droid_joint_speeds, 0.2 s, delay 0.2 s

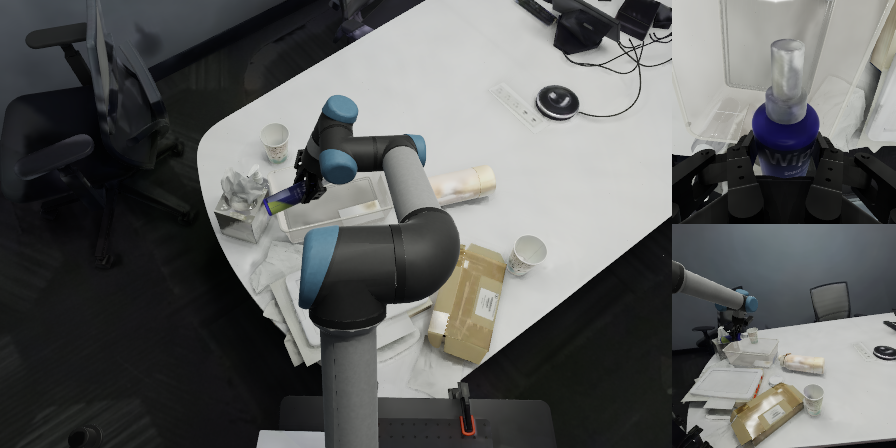R joints -178 -42 73 -113 -69 68, 710 248 185, -15 34 -93, -93 -38 1, 47. Camera 31 171 1310, 46 -1 -89, -1 -100 0

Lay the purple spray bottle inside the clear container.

[-0.02, 0.01, 0.00, -0.02, 0.01, -0.01, 0.92]
